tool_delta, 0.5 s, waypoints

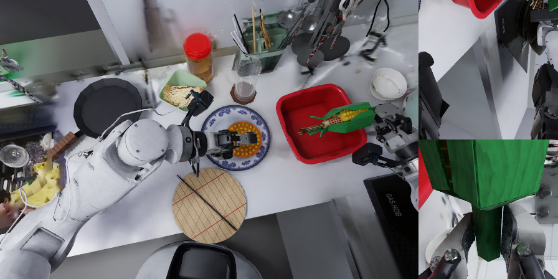R 439 661 309, -39 8 92, 13 -98 14, 24. L 78 632 210, 85 49 18, 51 -86 -3, 80. Camera 841, 0 95 33, 100 0 0

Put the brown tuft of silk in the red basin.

R500500500500500500476 L504564575465514477501
